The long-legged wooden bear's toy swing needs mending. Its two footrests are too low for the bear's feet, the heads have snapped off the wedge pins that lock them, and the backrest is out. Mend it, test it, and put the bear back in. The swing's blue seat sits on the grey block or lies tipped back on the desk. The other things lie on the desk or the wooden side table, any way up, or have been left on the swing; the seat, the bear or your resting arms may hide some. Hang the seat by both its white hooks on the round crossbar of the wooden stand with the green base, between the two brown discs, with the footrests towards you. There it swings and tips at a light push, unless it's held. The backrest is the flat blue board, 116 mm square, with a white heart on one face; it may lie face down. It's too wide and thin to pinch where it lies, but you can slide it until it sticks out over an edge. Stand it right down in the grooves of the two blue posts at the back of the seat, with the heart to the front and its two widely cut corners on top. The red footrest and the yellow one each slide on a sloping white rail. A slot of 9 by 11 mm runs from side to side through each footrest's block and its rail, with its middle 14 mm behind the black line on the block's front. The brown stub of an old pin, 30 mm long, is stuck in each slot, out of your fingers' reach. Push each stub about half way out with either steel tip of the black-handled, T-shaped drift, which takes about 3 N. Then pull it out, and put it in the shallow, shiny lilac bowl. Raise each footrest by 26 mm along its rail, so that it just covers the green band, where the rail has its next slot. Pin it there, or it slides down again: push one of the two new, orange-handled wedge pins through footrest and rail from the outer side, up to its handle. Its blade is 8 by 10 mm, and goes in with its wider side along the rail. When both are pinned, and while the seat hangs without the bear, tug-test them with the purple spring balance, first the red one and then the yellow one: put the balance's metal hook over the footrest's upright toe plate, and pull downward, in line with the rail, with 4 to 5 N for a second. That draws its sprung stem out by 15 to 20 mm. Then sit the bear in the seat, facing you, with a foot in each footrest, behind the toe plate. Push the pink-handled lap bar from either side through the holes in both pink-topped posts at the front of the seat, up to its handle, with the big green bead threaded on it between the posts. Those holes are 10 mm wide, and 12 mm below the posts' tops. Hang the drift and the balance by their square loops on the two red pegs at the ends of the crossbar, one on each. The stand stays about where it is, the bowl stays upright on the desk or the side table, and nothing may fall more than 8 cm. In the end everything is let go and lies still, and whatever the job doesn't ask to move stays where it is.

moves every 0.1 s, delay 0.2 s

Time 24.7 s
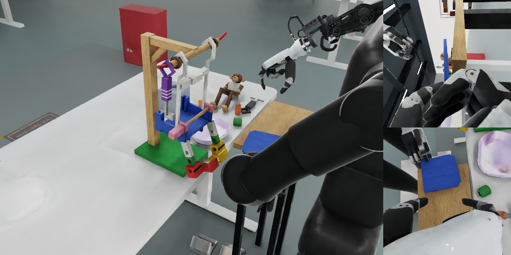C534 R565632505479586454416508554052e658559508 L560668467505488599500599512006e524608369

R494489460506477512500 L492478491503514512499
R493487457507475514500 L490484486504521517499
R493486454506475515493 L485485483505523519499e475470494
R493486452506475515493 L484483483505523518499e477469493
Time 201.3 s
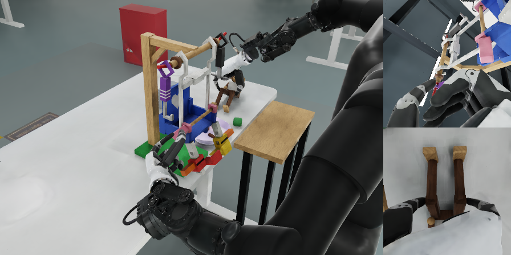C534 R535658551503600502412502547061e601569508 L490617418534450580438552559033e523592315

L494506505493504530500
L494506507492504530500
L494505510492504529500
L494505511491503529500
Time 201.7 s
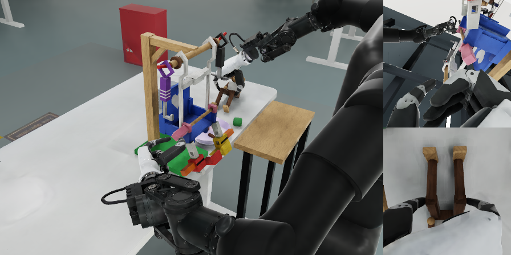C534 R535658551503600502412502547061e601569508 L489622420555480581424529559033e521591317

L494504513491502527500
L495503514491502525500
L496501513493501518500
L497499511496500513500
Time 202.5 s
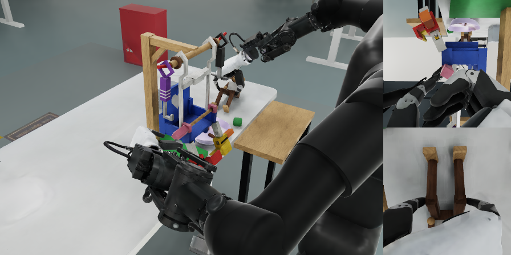C534 R535658551503600502412502547061e601569508 L486625427557524578419500559033e517589320

hold
L501500502504500504500
L502501503507500508500
L504504503509500510500
L505505504511501511500
L505506504512501511500
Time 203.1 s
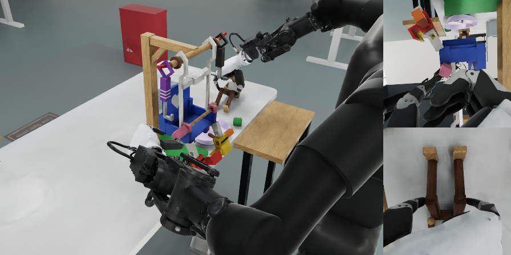C534 R535658551503600502412502547061e601569508 L487625428555523580420486559033e519591321

L505506504512500511500
L505506504512500511500
L506506505511501510500
L507505509507500506500
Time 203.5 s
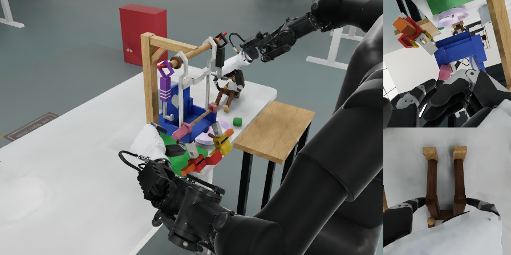C534 R535658551503600502412502547061e601569508 L488626430553519583426462555033e522597323

L508504513503500502500
L507503511
L504501508e504508505
L502500505500500500462e504506502
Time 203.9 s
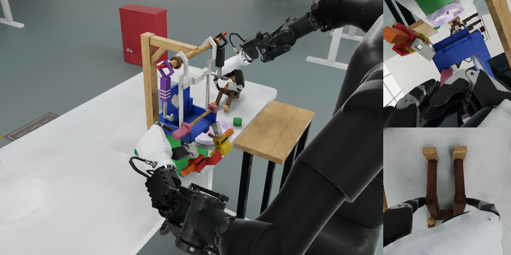C534 R535658551503600502412502547061e601569508 L491628434552516584429455553033e523602326

L502501502500500499462
L501501500500500500488
L501500500500500500487
L501500500500500500487
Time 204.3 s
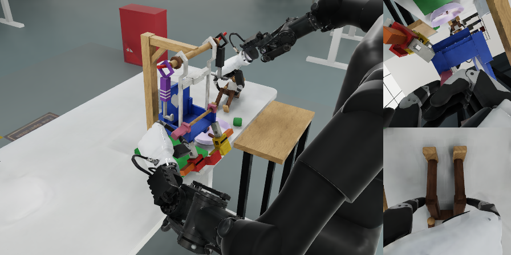C534 R535658551503600502412502547061e601569508 L492628435552516584428455553019e524603327

hold
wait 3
R500496500 L498500497
R500493500 L496500495
R501488501 L493500492
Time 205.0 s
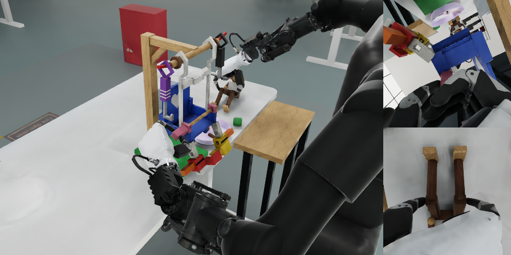C534 R535658551503600502412502547061e601568509 L492628435552516584429455553019e524603327

R502486501 L491500489
R502484502 L489500488
R502484502 L490500489
R502484502 L490500489
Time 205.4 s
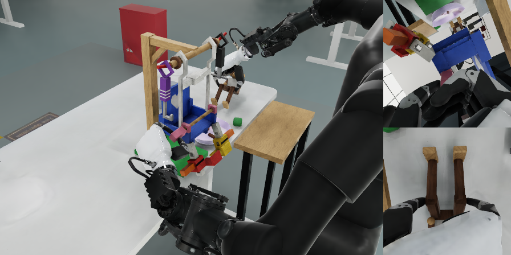C534 R534652550503600502412502547061e603564510 L490627432553516583429455554019e524602326

R502485501 L490500489
R502492502 L493500493
R502498502 L496500496e503502499
R502501501 L498499498e503503499
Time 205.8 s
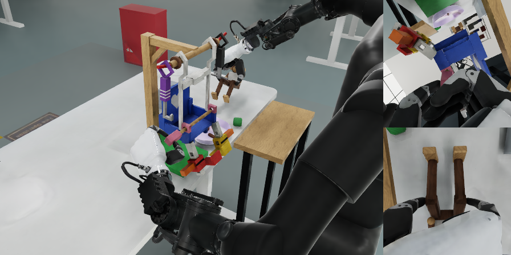C534 R534647550502600502412501547061e604560510 L488628429553516584429455554019e524602325

R502501501
R502501501
R502501501
hold
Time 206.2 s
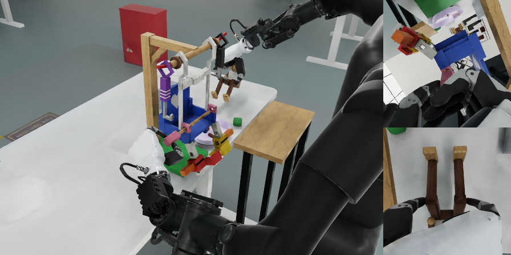C534 R535647551503600502412502547061e606559511 L487628428552516584429455553019e524602324

hold
R506498490498497500490 L496500496498500498490
R512496480496493500490 L493500491497500495490
R517490466495488500490 L490499488496500495490
R520485456494485500490 L490499487495499495490
R519481447493484501490 L490499487495499495490
R517479444494483502490 L491499487495500495490
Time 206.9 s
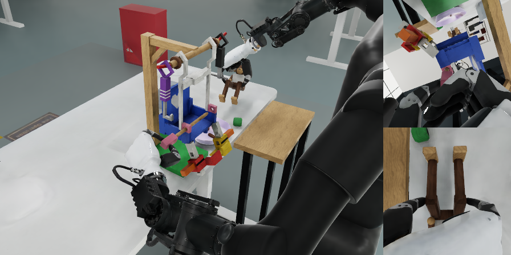C534 R541644538504600496405505532061e613553512 L484628424553516583425464555019e524599323

R514478440496482503490 L490499487495500494490
R512478440497482503490 L489499486495500494490
R510480439499481502490 L489499486495500495490e499495495
R508482438501481502490 L488499487495499495490e500496496
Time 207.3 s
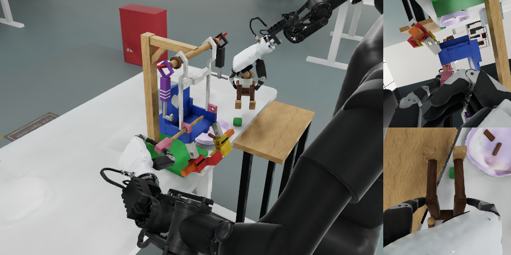C534 R548636514504600491400504507061e622544513 L482628420556516582422475558019e523596320

R507486436503479503490 L490501487495499494490
R507490436504478503490e501497499 L490501486495500494490
R506494435504476503490e491500499 L488499486495500495490
R504497433505475503490 L488499486495499495490
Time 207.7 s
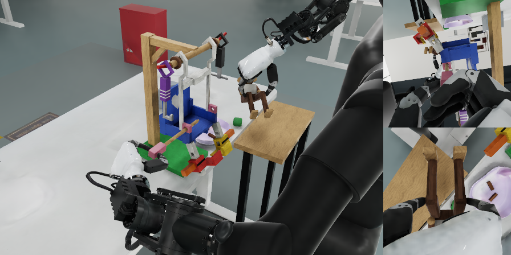C534 R551631489503600497403502477061e624540512 L478628415557516580421486559019e522594319

R501499432507474505490 L489499487495499495490
R496499432508473507490 L489499487496500495490
R487496434510474509490 L489499487496500496490
R480493435511476510490 L489499487497499497490
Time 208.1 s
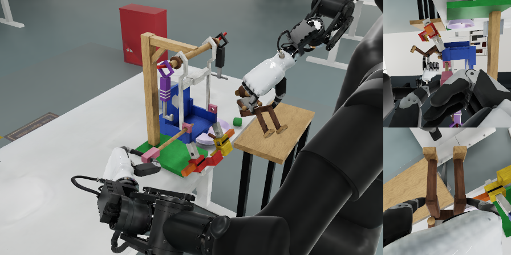C534 R551630464495600507417499445061e613540509 L474628410558517580420496560019e520591318

R471486440511479512490 L489499486498499498490
R466483446511482513490 L489500485498500498490
R465484465509488511490e467502476 L489500486
R469488479507492508490e480503485 L489499487499500499490
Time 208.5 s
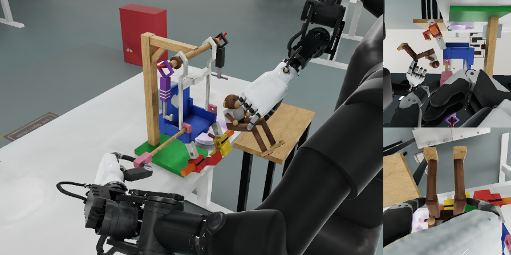C534 R540626442475595519436499423061e595540501 L471628405559516579420502560019e519589318

R470495500503497504490 L494499492
R471501512 L497499497
R474502518
R479503516
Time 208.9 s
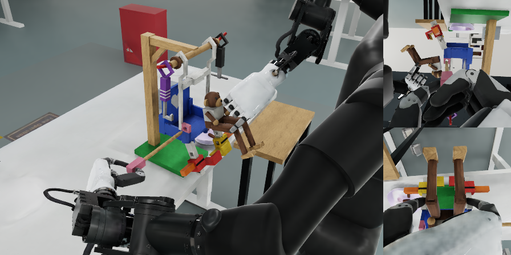C534 R527623440467592523442499419061e588540496 L468627402559516579420503559019e518588319

R489502508 Le503504500
R497501503 Le503504500
L501502500
hold
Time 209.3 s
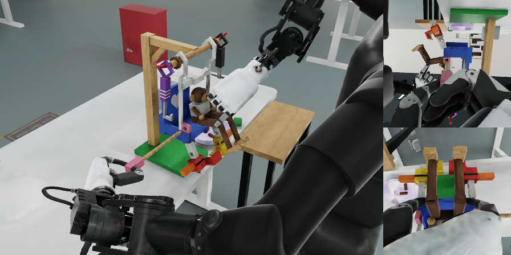C534 R521623444467591523441499419061e588541496 L468627401559517579420502559019e518588319

hold
hold
hold
hold
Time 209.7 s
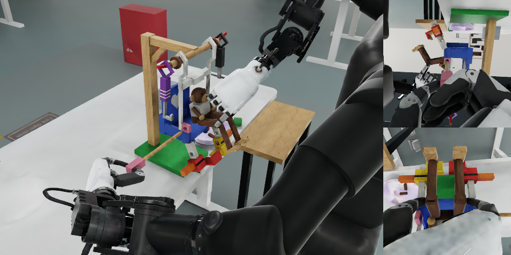C534 R522623444467591523441499419061e588541496 L468627402559517579420503560019e518589319

hold
R493500505
R485500510
R479501515
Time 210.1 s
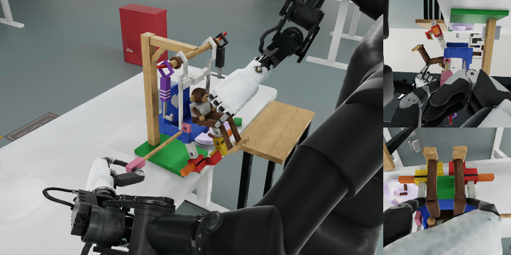C534 R521624444467592522442499418061e588541496 L468627401559517579420503560019e518589319

R480502514501501502490
R483506511505501506490
R486509509507500510490
R490511506507500510490
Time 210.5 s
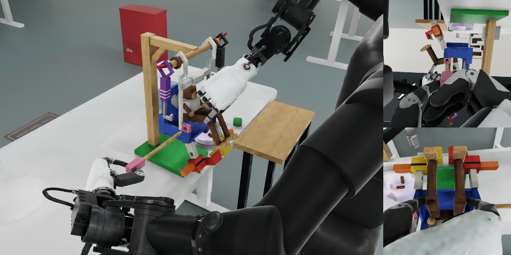C534 R513624450463589525441499419061e587543496 L468627401559517579420503560019e518589319

R492511506507501509490
R495510502506500508490
R498509500505500507490
R500509500503500504490
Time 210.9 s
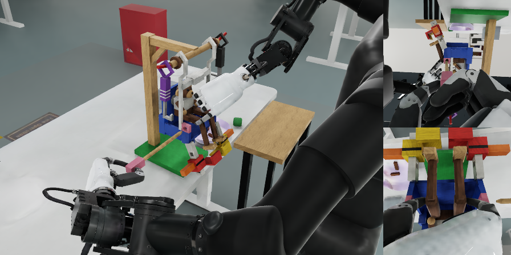C534 R509628453451580534441498419061e584547495 L468627401559517579420503560019e518589319

R500510499502500502490e499515503
R499509500e500516504
R499509499
R500509500499500499490
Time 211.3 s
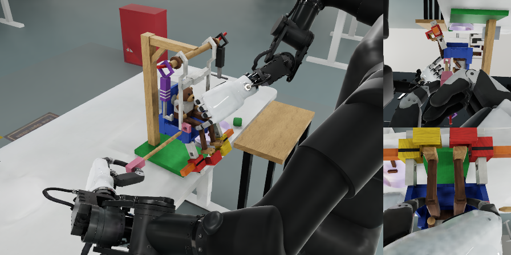C534 R509632453448577537442499419061e583552495 L468627401559517579420503560019e518589319

R500509498498500498490
R501508499498500497490
R501507499498500498490
R499503500
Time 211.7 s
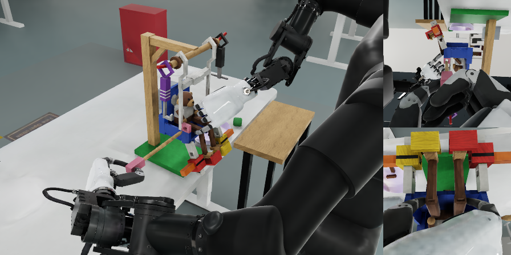C534 R510635453450579535441499419061e583554495 L468627401559517579420503560019e518589319

hold
hold
hold
hold
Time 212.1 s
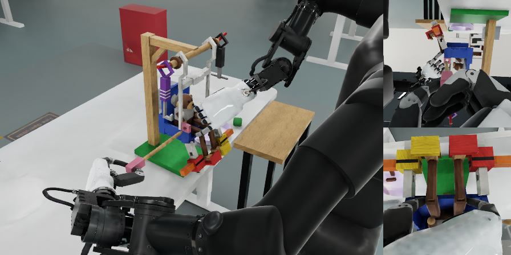C534 R510636453450580534441498419061e583555495 L468627401559517579420503560019e518589319

R500500499500500500524
R500500499500500500524
R500500500500500500518
R500500500500500500506
hold
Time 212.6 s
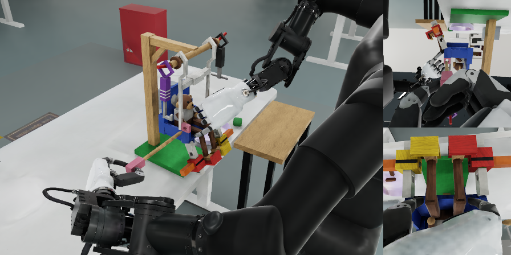C534 R510636452450580534441498419070e583555495 L468627401559517579420503560019e518589319

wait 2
R508493495
R515486490
R519482486499501499500
R520482487497503498500
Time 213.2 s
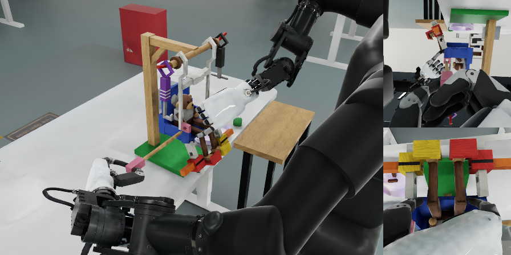C534 R513634450451580534441499419070e583554496 L468627401559517579420503560019e518589319

R520490492489509494500e514508515
R519498498483514491500e519519520
R520505502478517488500
R520504502477518488500
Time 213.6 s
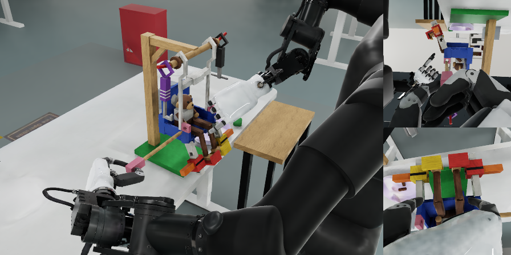C534 R521630447462588528431493428070e588554500 L468627401559517579420503560019e518589319

R518502504476518488500
R517503504476518488500
R516503506476517488500
R516503507476516489500e530516515
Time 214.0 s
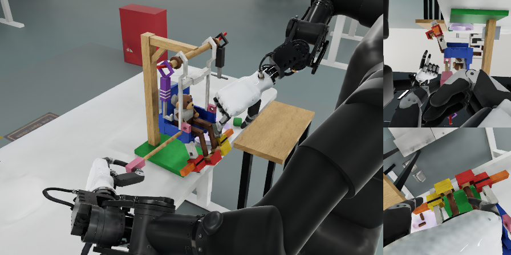C534 R529632447483599503413487452070e597560506 L468627401559517579420503560019e518589319

R514502509475517489496e532516514
R514503509474517489500
R512503511475517490500
R512504512475517490500
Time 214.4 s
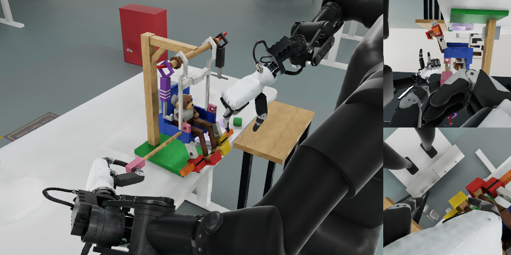C534 R536633449497595468403489478070e608566511 L468627401559517579420503560019e518589319

R510504513475517490500
R510504514475517490500
R509503515475517490500
R509504515475516490500
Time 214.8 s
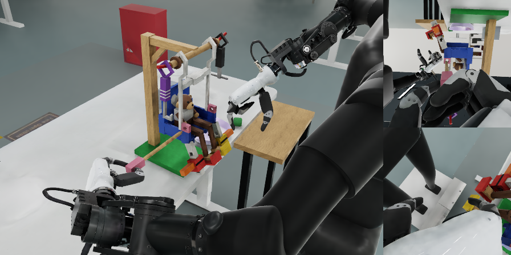C534 R540633452498577436400501504070e619570514 L468627401559517579420503560019e518589319

R508504515475516491500
R508505515475517491500
R507505516475517490494
R507505516475517490494
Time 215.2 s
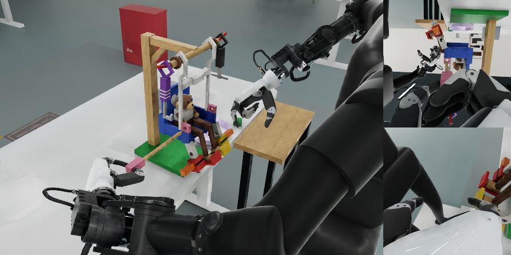C534 R543634457489549413405520523070e628573514 L468627401559517579420503560019e518589319

R506505516475517491500
R507506515475517490500
R506506516475517490500
R505506516476517490500
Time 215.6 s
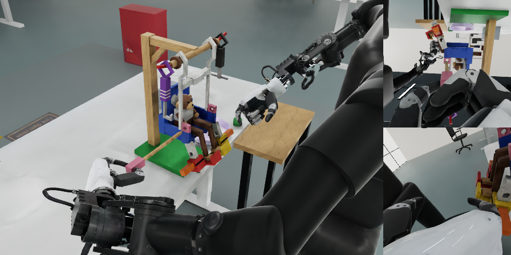C534 R545635463471517406417544533069e634577513 L468627401559517579420503560019e518589319

R505506516476517490495
R505506516476517490495
R504506516476517489500
R504507516476517488500
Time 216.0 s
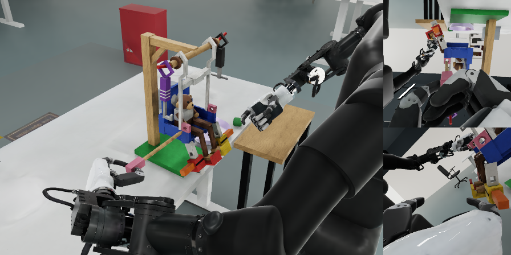C534 R546636470449489415433568531063e638580511 L468627401559517579420503560019e518589319

R504507516476517488500
R504507516477517488500
R503507515477517488495
R503507514477517488495
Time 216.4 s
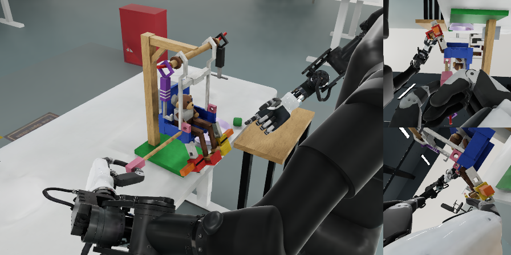C534 R547639477426473438454587518063e642582510 L468627401559517579420503560019e518589319

R502507514477517488500
R502507515477516487500
R502507515477516487496
R501507515478516487500
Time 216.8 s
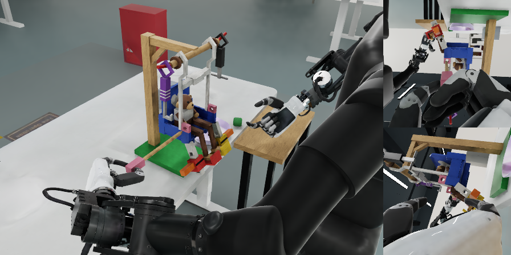C534 R547642484409472469473596495058e644583509 L468627401559517579420503560019e518589319

R501508514477516487500
R500508515477516487500
R500508515477516487500
R499508516477516487500e504502498
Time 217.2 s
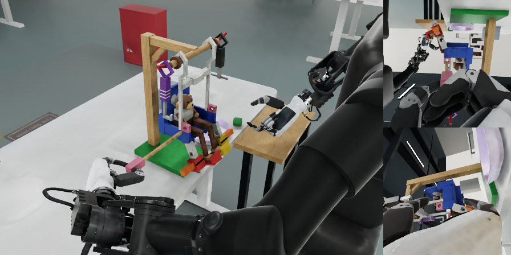C534 R547646491401486500487593466053e646582509 L468627401559517579420503560019e518589319

R498508516478516488500e502504498
R498509516477517488500
R498510517477517488500
R496509518478517489500
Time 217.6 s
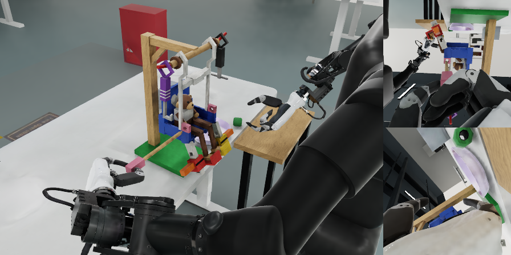C534 R547650498404510526492578438053e646583509 L468627401559517579420503560019e518589319

R494509519478517490500
R494509519477517490500
R494509520479517491500
R493508519481516493500
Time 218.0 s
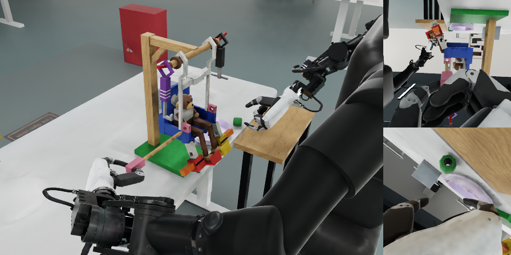C534 R546656505417538541484554417053e644585509 L468627401559517579420503560019e518589319

R495506514486512495500
R495504510491508497500
R497501505496504499500
R498499502
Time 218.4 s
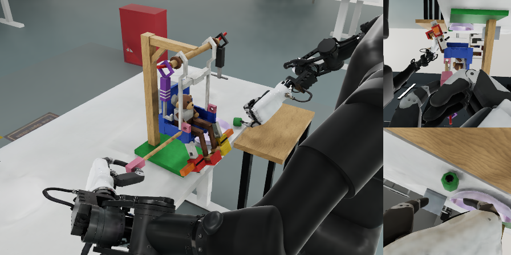C534 R545659511429554545472537411053e641586509 L468627401559517579420503560019e518589319

hold
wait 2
R496507502500500500493
R493515504500500500493
R493518504
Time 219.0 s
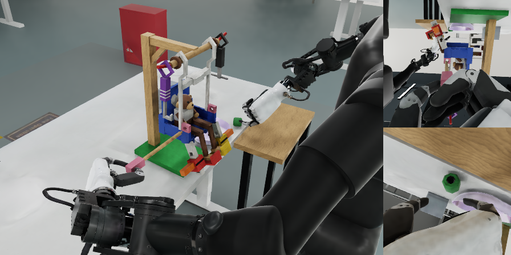C534 R544660512429554545471537412049e639588508 L468627401559517579420503560019e518589319

R494517503
R495513502
R496510501
R498505500500500500460
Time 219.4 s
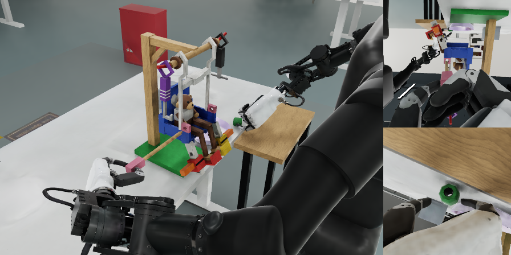C534 R542666514429554546471536412046e636592507 L468627401559517579420503560019e518589319

R499502499500500500460
R500500499500499500475
R500500499500499500475
R500500500500500500475
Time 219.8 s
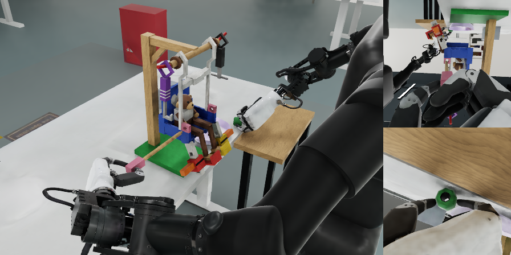C534 R541667514429554545471536411032e634593507 L468627401559517579420503560019e518589319

hold
hold
hold
hold
